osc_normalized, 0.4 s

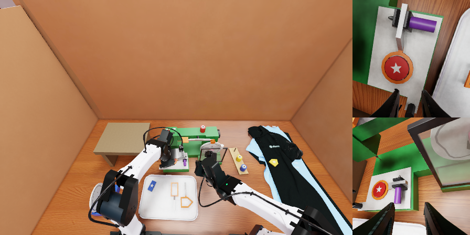R 317 -37 154, 75 31 -58, 5 -91 -42, 33. L 346 121 123, 23 -20 -95, -95 -24 -18, 25. Camera -41 52 863, 70 5 -71, 3 -100 -3

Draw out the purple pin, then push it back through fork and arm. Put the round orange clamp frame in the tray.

[-0.042, 0.204, -0.192, 0.138, -0.192, -0.067, 0.30, 0.110, -0.185, -0.052, 0.032, 0.010, -0.210, 0.48]
